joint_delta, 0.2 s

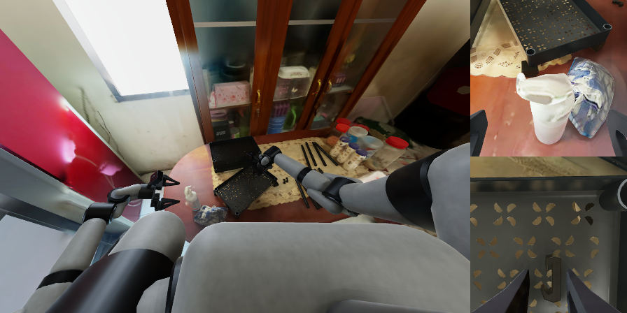R joints -23 13 -38 -75 12 58 -16, 553 -60 49, 26 23 -94, 65 -76 -1, 27. L joints 43 55 42 -114 29 -7 -85, 351 317 173, 26 -83 -50, -95 -30 0, 89. Torso joints 678. Base. Camera 65 60 691, 70 1 -72, 1 -100 0

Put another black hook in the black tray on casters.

R500513500463517529500503 B500500500
